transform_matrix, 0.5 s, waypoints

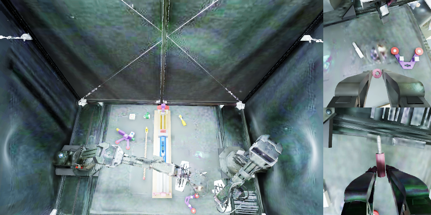R -186 -351 72, 6 -33 -94, -98 -20 0, 12. L -112 -160 126, -14 -55 -82, -96 27 -2, 16. Camera -208 17 1216, 45 -1 -89, 2 -100 2
right matrix: 0.191 -0.980 0.063 -0.186 -0.924 -0.201 -0.326 -0.351 0.332 0.004 -0.943 0.072; gripper: 0.012
left matrix: -0.232 -0.963 -0.139 -0.112 -0.791 0.269 -0.549 -0.160 0.566 -0.018 -0.824 0.126; gripper: 0.016

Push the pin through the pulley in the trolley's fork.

right matrix: 0.098 -0.995 0.023 -0.185 -0.930 -0.100 -0.354 -0.349 0.354 0.013 -0.935 0.108; gripper: 0.000
left matrix: -0.337 -0.933 -0.126 -0.108 -0.748 0.347 -0.566 -0.154 0.572 -0.097 -0.815 0.132; gripper: 0.000
